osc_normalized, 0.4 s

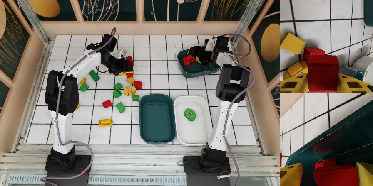R 584 -304 50, 56 56 -61, -2 -72 -69, 63. L 423 51 117, 11 -60 -79, -6 -80 60, 31. Camera -163 -23 964, 48 2 -88, 1 -100 -1

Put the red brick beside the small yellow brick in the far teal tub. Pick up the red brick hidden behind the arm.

[0.002, -0.005, -0.001, 0.000, 0.000, 0.000, -0.37, 0.001, 0.003, 0.002, -0.001, 0.001, -0.006, 1.00]
